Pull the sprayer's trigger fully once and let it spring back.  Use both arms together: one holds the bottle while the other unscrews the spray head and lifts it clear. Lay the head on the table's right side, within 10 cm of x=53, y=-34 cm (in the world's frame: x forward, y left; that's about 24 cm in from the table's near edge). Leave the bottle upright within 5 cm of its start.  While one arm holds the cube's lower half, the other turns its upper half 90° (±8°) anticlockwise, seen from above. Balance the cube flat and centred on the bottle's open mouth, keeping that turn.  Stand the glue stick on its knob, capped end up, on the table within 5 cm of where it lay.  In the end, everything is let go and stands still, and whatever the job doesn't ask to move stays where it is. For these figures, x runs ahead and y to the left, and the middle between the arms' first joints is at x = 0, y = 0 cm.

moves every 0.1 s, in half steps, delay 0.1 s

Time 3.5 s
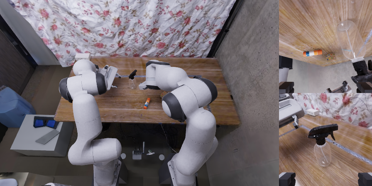C556 R509735437445565552573508568078e548627330 L459742440590539482527482595078e434647360

R465534556520488506500 L518540560478478476500
R472534549517490504500 L518544555479480477500
R480530542514492504500 L517542550481482478500
R483526537512494503500 L515538546483482479500
R486524532511494505500 L514532540486484481500
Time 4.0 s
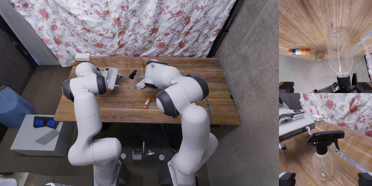C556 R503739444438558553567504574078e544632336 L462751449596527490512492599078e431657366

R491522528509496504500 L510524533488488485500
R493520524508496503500 L509520530490490486500
R496518521506498502500 L508514527492490487500
R496518521506498502500 L507514526492490487500
R496518521508498503500 L506514523493490488500
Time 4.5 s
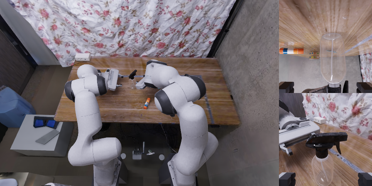C556 R500740446436555553565502576078e542634339 L464755453598521495506496600078e430663369

R497518519508498503500 L506516523492492490500
R497520519506498502500 L506516523492492490500
R498518518 L504514522492492490500
R499516516 L504510519494492491500
R502514516 L502506516496494492500
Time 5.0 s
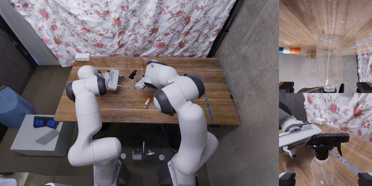C556 R499741447434553554564501577078e542635340 L465758455598519497503499600078e430666370

R501514513 L501502513497494493500
R502512511 L501500513497496493500
R502510508 L501500513497496493500
R501504506 L501502510498496496500
L501504506
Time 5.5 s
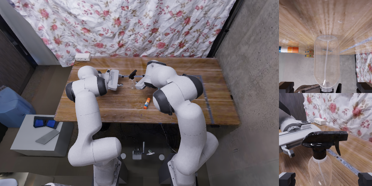C556 R499743449434552554564500577078e541636341 L465758456599517498502500600078e429668371

hold
R499496497
R501496496
R501498496
R501498496
R501498496
R501498496
R501498496
R501498496
R501498496
R501498496
R501498496
R501498496
R501498496
R501498496
R501498496
R501498496
R501498496
R499498502500496500500 L516500498
R496500507502494501500 L533504498
R488504514502494501500 L554508498
